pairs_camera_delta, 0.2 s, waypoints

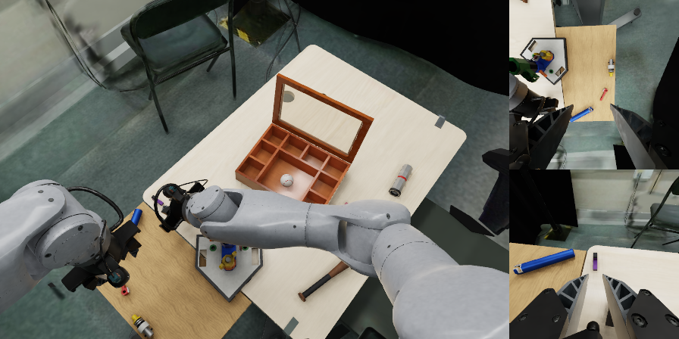R -226 90 924, -60 -1 80, 56 -72 41, 20. L -260 182 678, 2 46 89, -68 66 -32, 56. Camera 902, 0 -47 -88

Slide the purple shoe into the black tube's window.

R: position x=-4 y=+2 z=+6 rotation rx=+0.5 ry=+0.5 rz=+0.2 grip=-1 | L: position x=+0 y=+0 z=+0 grip=+1
